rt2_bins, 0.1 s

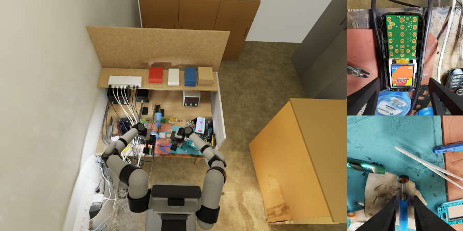R 473 -15 17, 6 -2 -100, 27 96 0, 21. L 425 196 43, 0 1 -100, 1 100 1, 60. Camera -110 21 1369, 51 0 -86, 5 -100 3

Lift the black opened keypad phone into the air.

0 128 128 133 129 128 128 192 128 128 124 128 128 128 84
